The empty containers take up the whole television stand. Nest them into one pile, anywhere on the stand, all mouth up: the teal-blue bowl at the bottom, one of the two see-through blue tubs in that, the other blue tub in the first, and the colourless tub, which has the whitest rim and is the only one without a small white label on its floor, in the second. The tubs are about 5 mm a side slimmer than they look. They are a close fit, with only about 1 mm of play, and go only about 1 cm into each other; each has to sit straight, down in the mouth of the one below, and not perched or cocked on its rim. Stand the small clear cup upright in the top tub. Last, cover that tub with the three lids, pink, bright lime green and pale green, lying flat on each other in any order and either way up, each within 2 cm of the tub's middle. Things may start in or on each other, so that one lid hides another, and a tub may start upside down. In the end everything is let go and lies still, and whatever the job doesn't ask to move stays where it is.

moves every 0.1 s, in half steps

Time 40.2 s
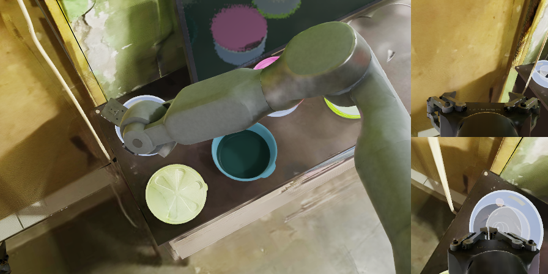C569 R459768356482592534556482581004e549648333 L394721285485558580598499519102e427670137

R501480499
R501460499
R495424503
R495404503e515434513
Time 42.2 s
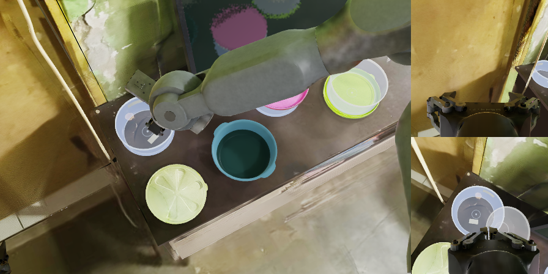C569 R476745359481592534556482581004e566626337 L394721285485558580598499519102e427670137

R575498506
R552500501e532470497
R551498503e529466494
R564494506
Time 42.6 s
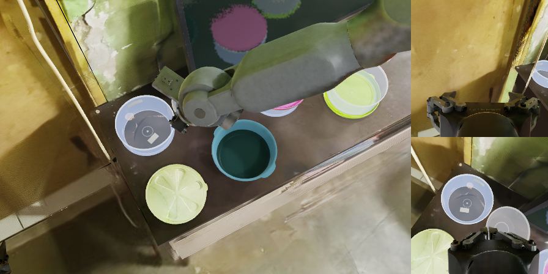C569 R488744360481592534556482581004e575621336 L394721285485558580598499519102e427670137

R578496508
R552500501
R551500503
R563498508e542470486
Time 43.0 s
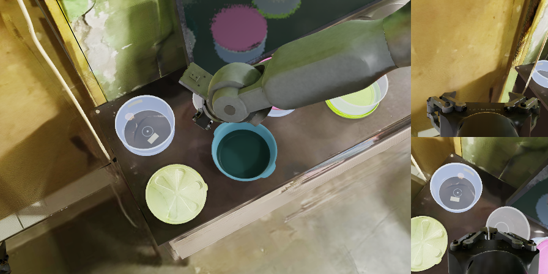C569 R500744361481592533556482581004e586619334 L394721285485558580598499519102e427670137

R579498511e550466483
R553496507
R553500507
R561500509
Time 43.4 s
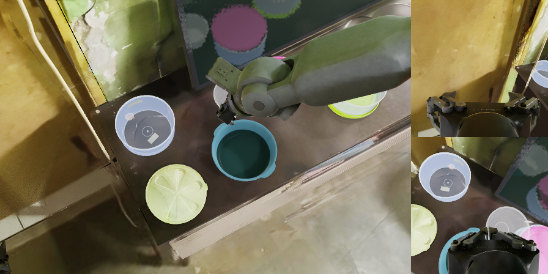C569 R512743363481592534555482581004e594614331 L394721285485558580598499519102e427670137

R579502511
R551502506e527478484
R553502507e523476486
R562500512
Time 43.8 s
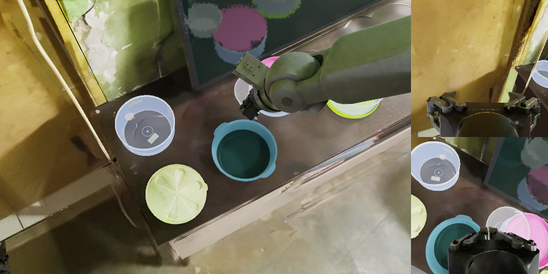C569 R524743366481592534555482581004e603611327 L394721285485558580598499519102e427670137

R577502516
R551502509
R551502509
R562500512e533484476
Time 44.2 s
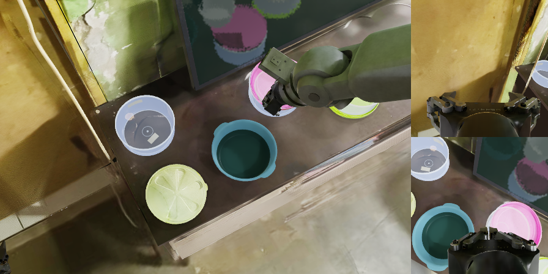C569 R535743368481592533555482581004e611610323 L394721285485558580598499519102e427670137

R577502516e537484471
R552500514
R552502514
R560502517
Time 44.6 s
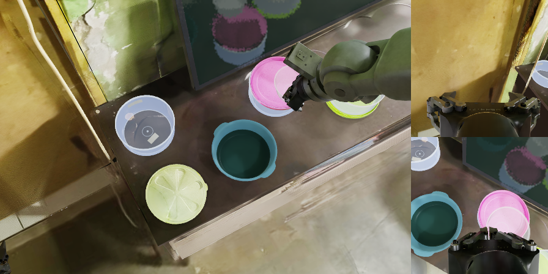C569 R547743371481592533555482582004e618608318 L394721285485558580598499519102e427670137

R578502521
R552500514e515486484
R550500516e511486485
R561500519
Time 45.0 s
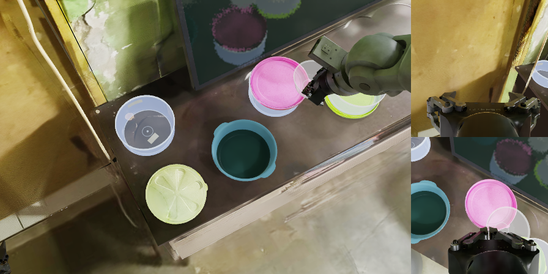C569 R558743374481592533555482582004e623607313 L394721285485558580598499519102e427670137

R578502524
R550502516
R549502517
R559502521
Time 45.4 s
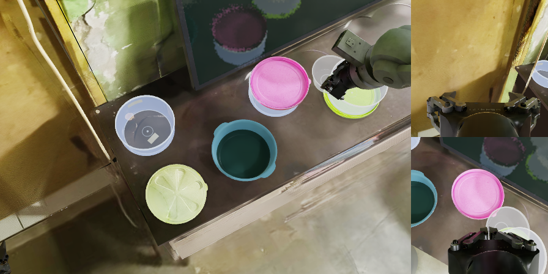C569 R569743377481592533555482582004e628607309 L394721285485558580598499519102e427670137

R575506524
R552504517
R543506515
R540508515e504502496
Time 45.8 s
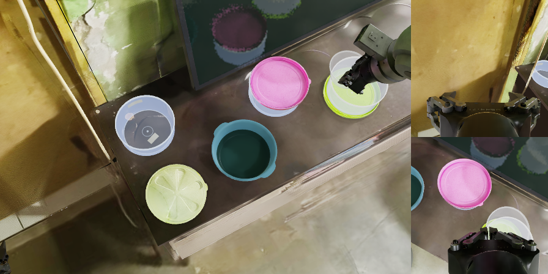C569 R579744381481592533555482581004e631608306 L394721285485558580598499519102e427670137

R545510516
R537508512
R529506510
R523506507
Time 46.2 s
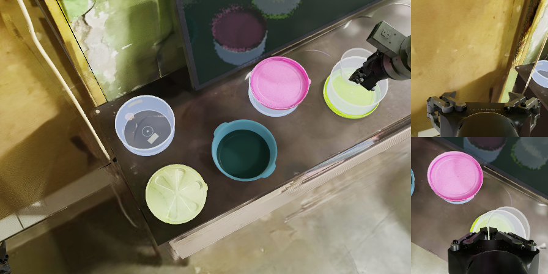C569 R585745383481592534556482581004e631609306 L394721285485558580598499519102e427670137

R517504505
R516508501e509514492
R514510499e511516494
R511508502
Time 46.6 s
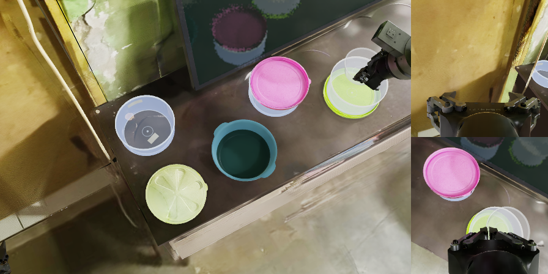C569 R588746384482592534556482581004e633611305 L394721285485558580598499519102e427670137

R510508504
R510508504
R508506500
R503502500
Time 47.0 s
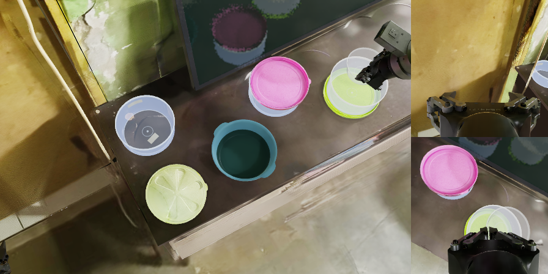C569 R590747384482592534556482581004e632611305 L394721285485558580598499519102e427670137

hold
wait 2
R501512499
R503522500500498497497
R503536500
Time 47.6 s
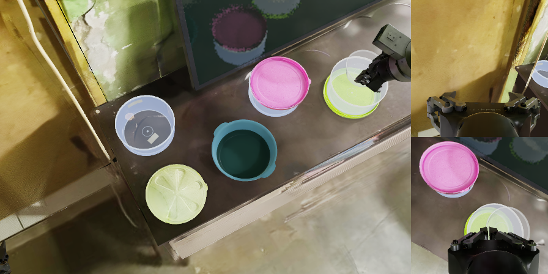C569 R590749384482593533555482581004e632612306 L394721285485558580598499519102e427670137

R501544501503500497497
R504550498
R501548496
R503532500
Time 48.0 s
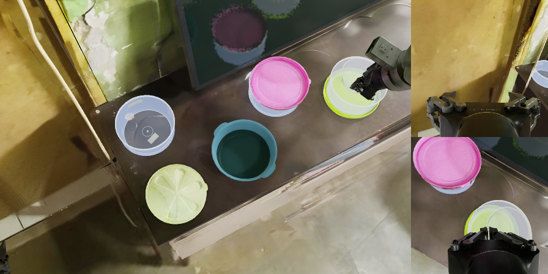C569 R590759384483592534555480581004e627616312 L394721285485558580598499519102e427670137

R503526500e496518507
R501522501e496518507
R503522500
R501518501
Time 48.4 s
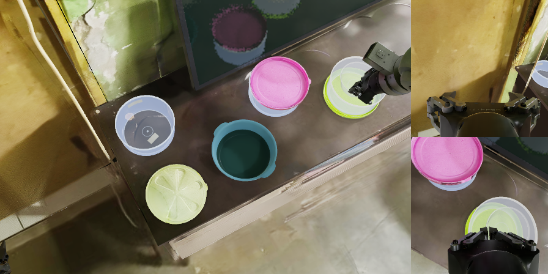C569 R590763384483592534555480581004e626618313 L394721285485558580598499519102e427670137

R500514503
R501510501
R501510501
R500510500
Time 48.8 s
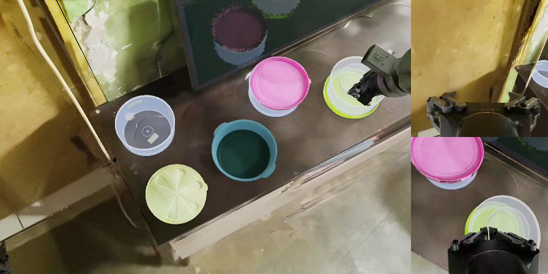C569 R590765384483592534555480581004e625619315 L394721285485558580598499519102e427670137

R500512500
R500510500
R500506503
hold
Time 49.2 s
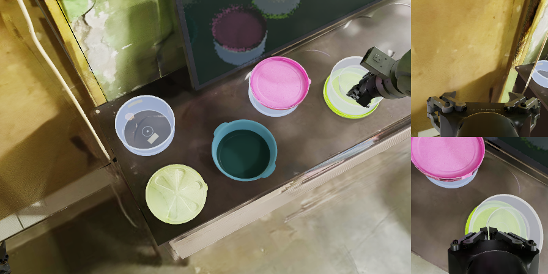C569 R590767384483592534555480581004e624620316 L394721285485558580598499519102e427670137

hold
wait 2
R500500500500500500514
R500500500500500500511
R500500500500500500508
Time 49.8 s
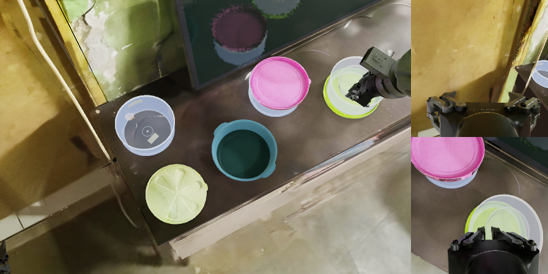C569 R590767384483592534555480581013e624620316 L394721285485558580598499519102e427670137

hold
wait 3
R500490500
R500482500
R501460499
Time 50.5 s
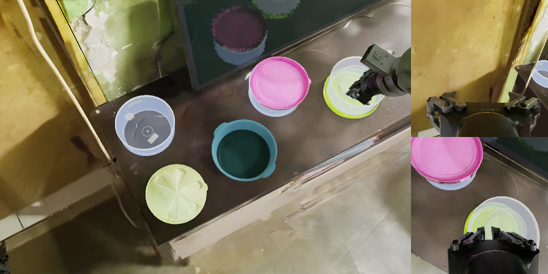C569 R590765385483592535555480581014e625620315 L394721285485558580598499519102e427670137

R501446496
R493440502500504503500
R487442502500506503500e537492458
R473458506497514506500e521500476
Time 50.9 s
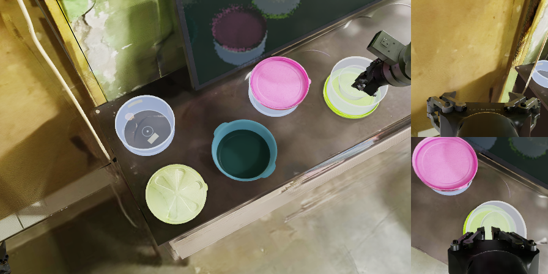C569 R590754385485593534557480580014e631616308 L394721285485558580598499519102e427670137

R457472512496524510500
R450484517495530509507
R447494514493534507507
R447496514493532507509
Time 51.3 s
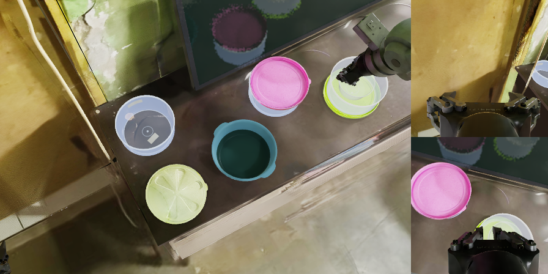C569 R580750388486593534577488563020e628616311 L394721285485558580598499519102e427670137

R447498514495532509505
R451498515496532507505
R457498512495526506500
R467498510496518504500
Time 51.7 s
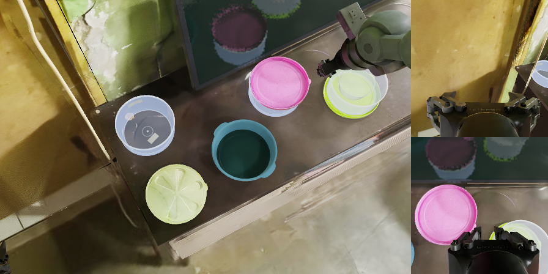C569 R570749391489593534589495544025e623617316 L394721285485558580598499519102e427670137

R476498508497516503500
R479500508497516503500e477492517
R479498508499512504500e477490517
R489500506499508501500
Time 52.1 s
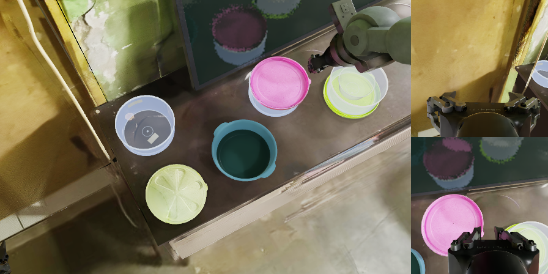C569 R566749393489594533593498535025e619616319 L394721285485558580598499519102e427670137

R493500505499508501500
R492500503499506501500
R490500502499506501500
R490498505499508501500
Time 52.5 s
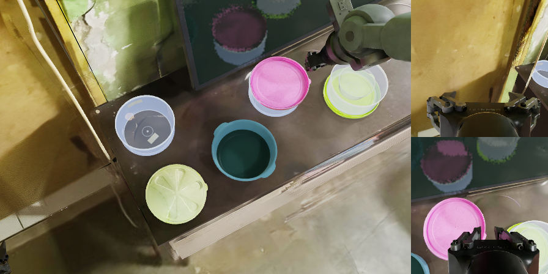C569 R564749393490594533595499530025e617616320 L394721285485558580598499519102e427670137

R490498505499508501500
R495500503
Re490492505
Re492492503
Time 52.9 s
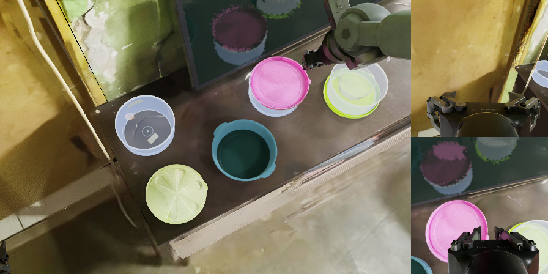C569 R563749394491594533596500527025e615616321 L394721285485558580598499519102e427670137

hold
hold
hold
R500510500
R501524499
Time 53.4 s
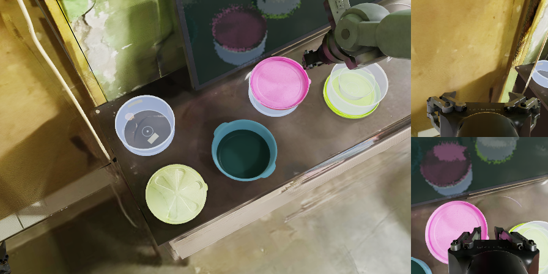C569 R563750394490594533596500527025e614616322 L394721285485558580598499519102e427670137

R501540496
R501546496
R500538497
R500526497
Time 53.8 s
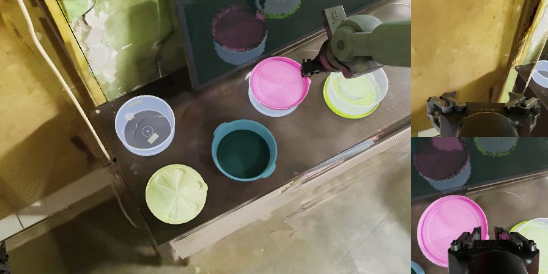C569 R563758394491594533596500527025e612619324 L394721285485558580598499519102e427670137

R497512500500498500475
R497504500500498500475
R499500501500500500485
hold
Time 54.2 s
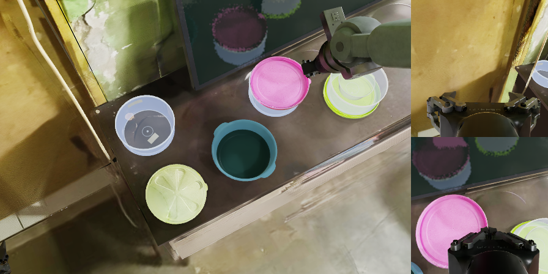C569 R563759394491594533596500527002e612620324 L394721285485558580598499519102e427670137

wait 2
R500482500
R500462500
R499448501e530484479
R500448500e531484477
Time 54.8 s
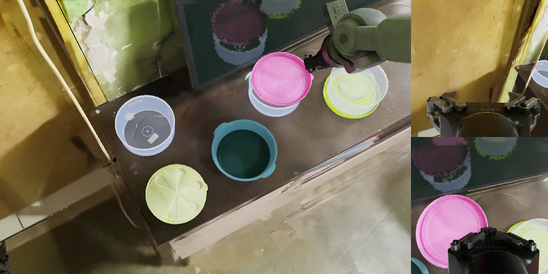C569 R564752393491594532596500527002e614617322 L394721285485558580598499519102e427670137

R496468502
R495486503
hold
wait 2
R511500488
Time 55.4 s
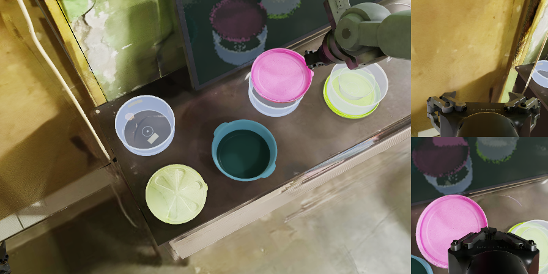C569 R563749393490594533596500527002e617616320 L394721285485558580598499519102e427670137

R521502473
R534506453
R539506441
R540506437
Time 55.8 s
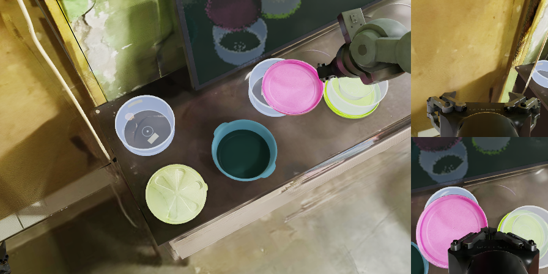C569 R570749384491594533596500527002e625617314 L394721285485558580598499519102e427670137

R539506438
R539504438
R539506436
R523504456
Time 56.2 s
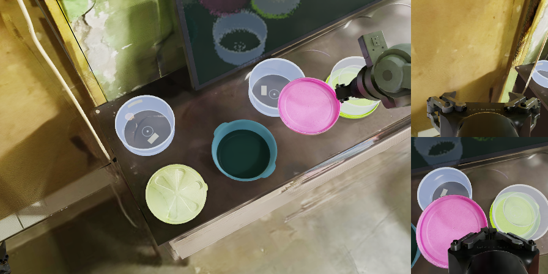C569 R578751373491594533596500527002e637621302 L394721285485558580598499519102e427670137

R523510456e540530450
R533514451e547540432
R532518446
R517538467
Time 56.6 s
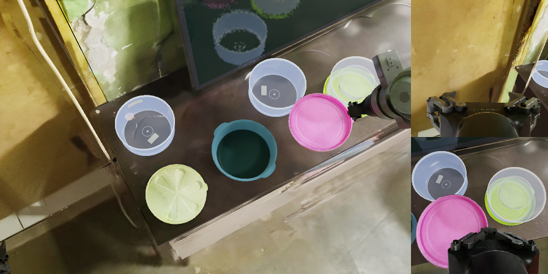C569 R584754365490594533596500527002e644626292 L394721285485558580598499519102e427670137

R506558484
R511552485
R512546489
R504544496
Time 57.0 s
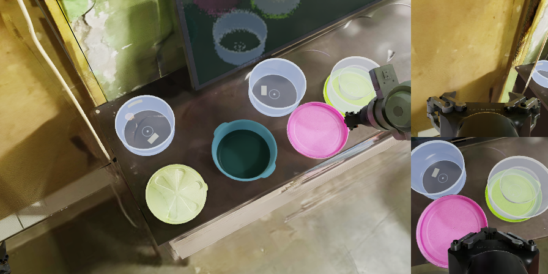C569 R585763363490594533596501527002e639624300 L394721285485558580598499519102e427670137

R504542496
R503534497e483512522
R501526501e489512515
R501520501
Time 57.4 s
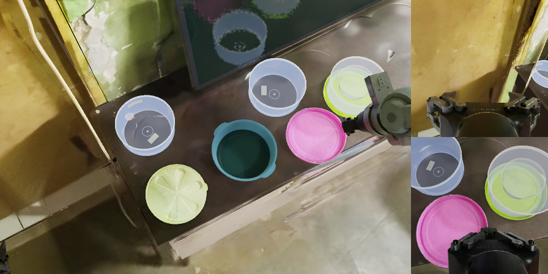C569 R585769363491594533596500527002e635625305 L394721285485558580598499519102e427670137

R500516500
R500514500
R500512500
R499512501
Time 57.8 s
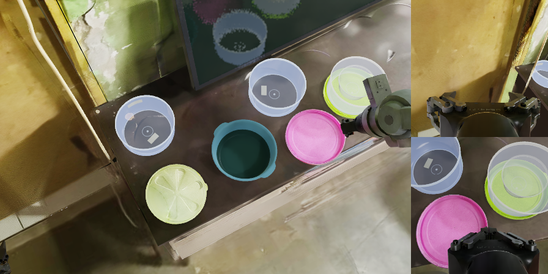C569 R585772363491594533596500527002e633626307 L394721285485558580598499519102e427670137

R499512501
R500510500
R500506500
hold
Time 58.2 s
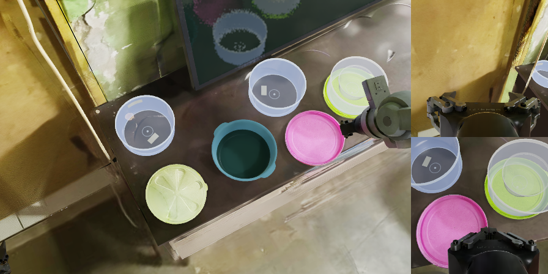C569 R585773363491594533596500527002e632627308 L394721285485558580598499519102e427670137

hold
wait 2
R499500499500500500525
R499500499500500500525
R500500500500500500520
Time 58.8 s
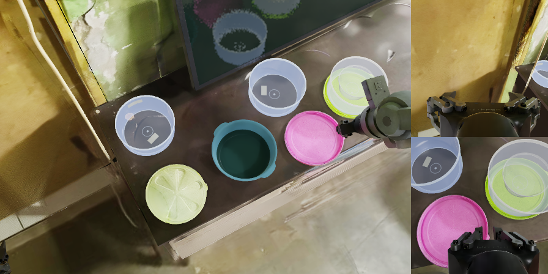C569 R585773363491594533596500527023e632627308 L394721285485558580598499519102e427670137

R500500500500500500506
hold
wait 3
R500494500
R500486500
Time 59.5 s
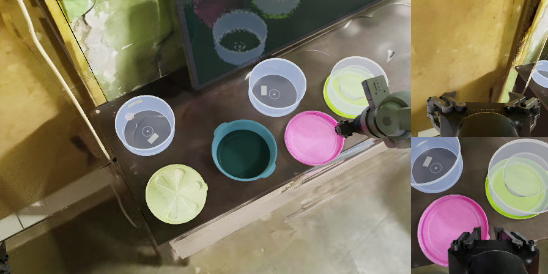C569 R585773363491594532596500527026e633626308 L394721285485558580598499519102e427670137

R499468501
R497456500
R473452503
R453452504501498501500
